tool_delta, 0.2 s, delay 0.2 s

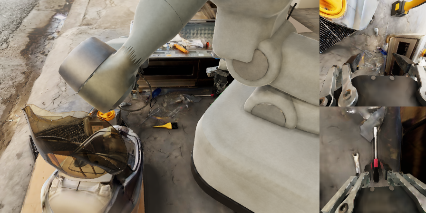R 275 778 1015, -21 98 -2, -9 0 100, 27. L -103 625 846, -3 86 50, -4 -50 86, 89. Camera 795, 0 65 76, 100 0 0

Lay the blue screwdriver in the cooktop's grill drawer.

R503499488500500500501 L500500500500500500501
